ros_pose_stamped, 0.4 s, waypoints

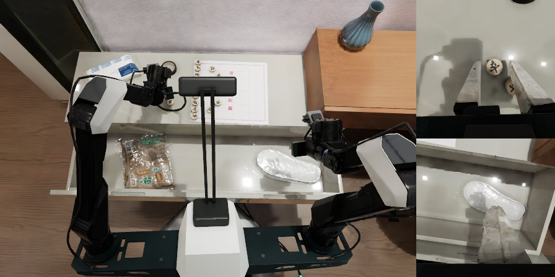R 236 -318 371, 48 4 -88, 9 -100 0, 0. L 473 175 315, 52 7 -85, 14 -99 0, 40. Camera -27 -2 1230, 32 0 -95, -4 -100 -1
right_pose: {position: {x: 0.2358, y: -0.3184, z: 0.3708}, orientation: {x: -0.968, y: -0.043, z: -0.246, w: 0.010}}
right_gripper: {position: 0.0000}
left_pose: {position: {x: 0.4732, y: 0.1748, z: 0.3154}, orientation: {x: -0.960, y: -0.066, z: -0.273, w: 0.020}}
left_gripper: {position: 0.0404}

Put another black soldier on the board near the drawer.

right_pose: {position: {x: 0.2359, y: -0.3184, z: 0.3709}, orientation: {x: -0.968, y: -0.043, z: -0.247, w: 0.010}}
left_pose: {position: {x: 0.4725, y: 0.1758, z: 0.2995}, orientation: {x: -0.960, y: -0.065, z: -0.273, w: 0.021}}
left_gripper: {position: 0.0409}
